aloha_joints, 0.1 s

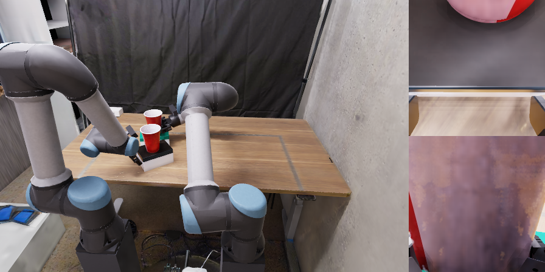R joints -171 -35 61 -61 -22 -147, 616 217 109, -45 87 -21, 89 46 0, 68. L joints -188 -82 145 -172 -108 44, 408 250 48, 25 -35 -90, -82 -57 0, 85. Camera -541 -154 757, 86 6 -51, 7 -100 0
[-3.282, -1.425, 2.534, -2.996, -1.888, 0.768, 1.00, -2.984, -0.610, 1.068, -1.067, -0.379, -2.562, 0.80]

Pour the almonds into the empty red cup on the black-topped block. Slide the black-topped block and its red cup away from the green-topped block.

[-3.321, -1.361, 2.442, -2.943, -1.920, 0.849, 1.00, -2.984, -0.640, 1.050, -1.018, -0.379, -2.563, 0.80]
